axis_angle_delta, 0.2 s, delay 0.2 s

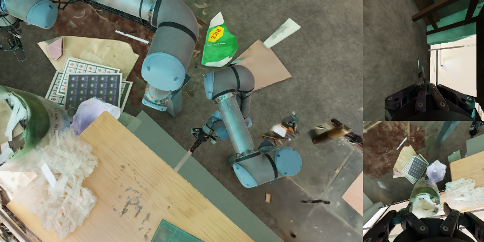R 370 -709 1185, 35 -17 -92, 35 94 -4, 88. L 185 3 382, 86 3 -51, 51 1 86, 4. Camera 285 -5 1968, -13 -11 -99, -65 76 0

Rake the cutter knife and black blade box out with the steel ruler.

right position: 0.0 0.0 0.0; gripper: 8.7
left position: 0.8 0.4 0.0; gripper: 0.0
